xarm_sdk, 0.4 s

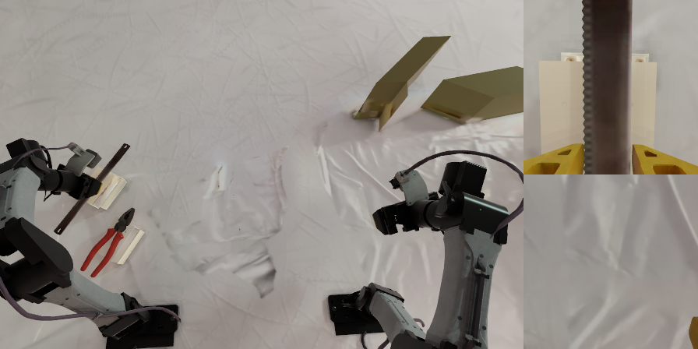R 215 -373 201, 31 9 -95, 25 -97 -1, 93. L 382 463 91, 29 -20 -94, -49 -87 3, 25. Camera 42 -28 886, 39 -2 -92, -6 -100 0
right.set_servo_cartesian([215.1, -372.7, 200.8, -179.4, -19.0, 14.4])
right.set_gripper_position(841)
left.set_servo_cartesian([381.5, 463.0, 91.2, 178.0, -20.7, -28.8])
left.set_gripper_position(227)

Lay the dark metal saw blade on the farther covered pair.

right.set_servo_cartesian([215.2, -372.7, 200.9, -179.4, -19.0, 14.5])
right.set_gripper_position(847)
left.set_servo_cartesian([391.0, 462.4, 93.4, 179.7, -23.3, -30.0])
left.set_gripper_position(41)
